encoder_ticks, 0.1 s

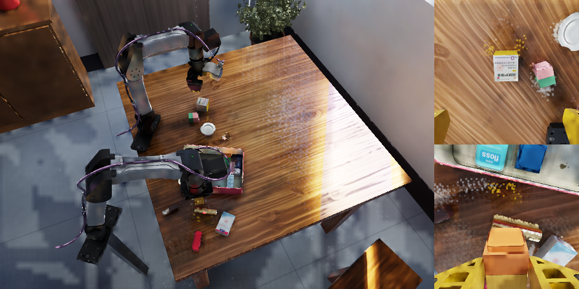R joints 28 111 94 -71 -4 -85, 324 -45 117, -1 7 -100, 92 40 2, 31. L joints 47 91 82 -78 4 47, 204 433 173, 9 0 -100, 0 -100 0, 92. Camera 495 -430 1084, -14 53 -84, 97 24 -1
2369,3311,3116,1237,2006,1076,31,2586,3080,2983,1159,2093,2584,92

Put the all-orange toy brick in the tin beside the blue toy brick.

2430,3465,3364,1140,1968,1276,25,2586,3080,2983,1159,2093,2584,93
